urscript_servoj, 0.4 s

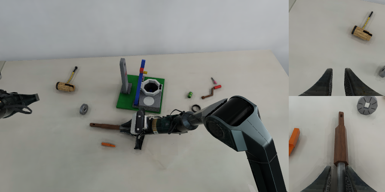R joints 36 136 -63 -55 -47 12, 323 89 13, 19 87 -46, 98 -14 14, 20. L joints 21 72 -48 1 30 0, 325 392 235, 64 20 -74, 27 -96 -3, 17. Camera -2 27 714, 56 -3 -83, -5 -100 0
servoj([0.6243, 2.3778, -1.0933, -0.9546, -0.8196, 0.2053]) # right
rq_move(204) # right
servoj([0.3742, 1.2616, -0.8385, 0.0104, 0.5291, -0.0067]) # left
rq_move(211) # left

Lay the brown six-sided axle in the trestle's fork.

servoj([0.6243, 2.3778, -1.1024, -0.9545, -0.8130, 0.2099]) # right
rq_move(205) # right
